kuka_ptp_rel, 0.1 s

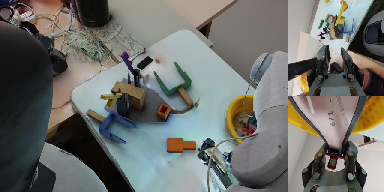R joints -159 74 117 -52 -126 -20 -39, 666 -295 171, 45 -13 -88, 9 99 -10, 52. L joints -45 13 44 -125 46 -55 -13, 354 252 290, 38 -66 -64, -90 -10 -43, 34. Camera 16 -229 986, 46 28 -84, 52 -85 0

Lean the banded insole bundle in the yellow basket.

R: PTP_REL {A1 -0.18, A2 0.39, A3 -0.19, A4 0.15, A5 -0.12, A6 -0.19, A7 0.01}
R: GRIP(12.3)
